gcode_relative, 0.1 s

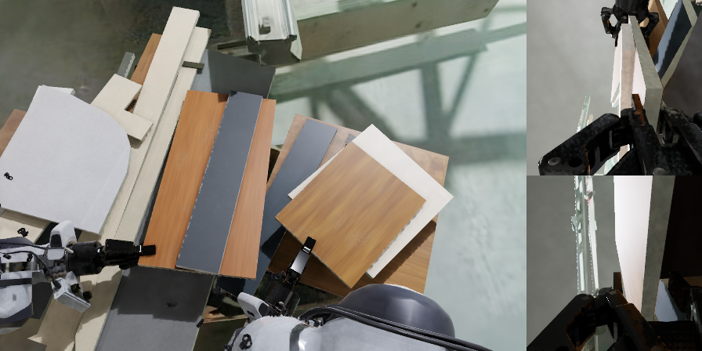R 375 -139 45, 81 -59 -7, -4 6 -100, 48. L 400 223 61, 0 -100 -3, -15 3 -99, 14. Camera 194 -11 913, 39 -5 -92, -12 -99 0

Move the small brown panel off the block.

T1 G91 G1 X5.2 Y-3.4 Z-0.2 A0.0 B0.0 C0.0 S47.6
T2 G91 G1 X0.0 Y0.0 Z0.0 A0.0 B0.0 C0.0 S0.0
